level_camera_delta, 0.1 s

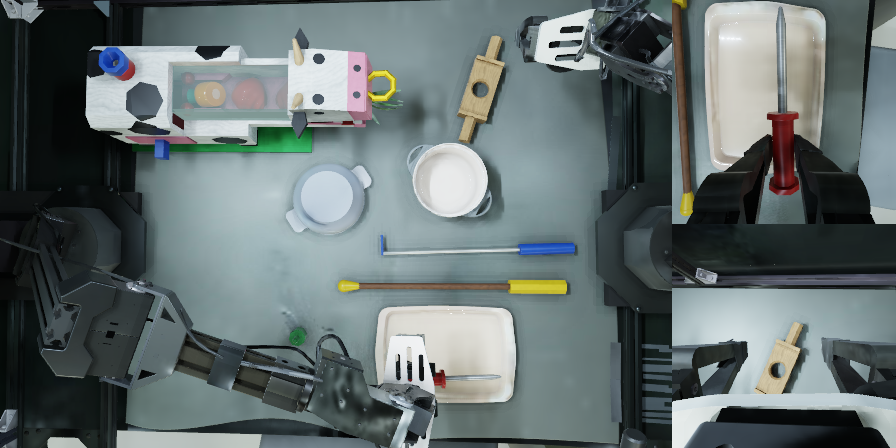R 241 683 277, -26 82 50, 97 23 11, 62. L 89 764 -203, 23 97 -5, 2 -6 -100, 17. Camera 859, -5 100 3, 100 5 0

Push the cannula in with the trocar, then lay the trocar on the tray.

R500500500500500500500 L505519496504504498483
